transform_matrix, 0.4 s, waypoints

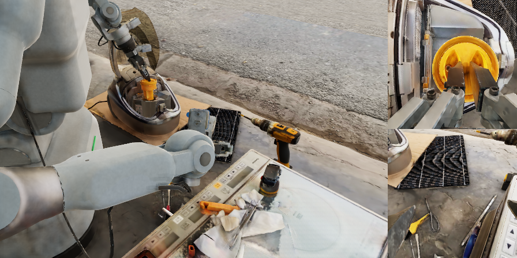R 382 -106 277, 31 77 -56, 92 -38 -1, 100. L 235 401 242, 42 -3 -91, 42 -88 22, 9. Camera 219 -792 828, 14 80 -58, 99 -17 1
right matrix: 0.219 0.924 0.313 0.382 0.514 -0.382 0.768 -0.106 0.829 -0.007 -0.559 0.277; gripper: 0.100
left matrix: 0.804 0.419 0.422 0.235 0.474 -0.880 -0.029 0.401 0.359 0.224 -0.906 0.242; gripper: 0.009

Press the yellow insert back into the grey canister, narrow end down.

right matrix: 0.218 0.924 0.314 0.382 0.518 -0.383 0.765 -0.106 0.827 -0.004 -0.562 0.276; gripper: 0.101
left matrix: 0.805 0.418 0.422 0.234 0.473 -0.881 -0.029 0.397 0.359 0.223 -0.906 0.229; gripper: 0.000
